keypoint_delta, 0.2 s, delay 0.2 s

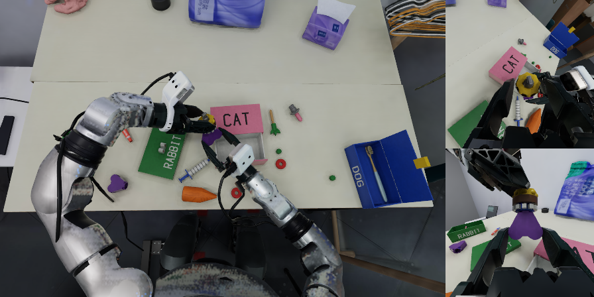R -5 569 189, -67 -3 74, 73 9 67, 51. L -22 513 212, 81 57 15, 46 -45 -76, 49. Camera 691, 3 96 27, 100 -3 0

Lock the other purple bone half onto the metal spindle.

R500500500530504528470496472 L488477509498503492495505501
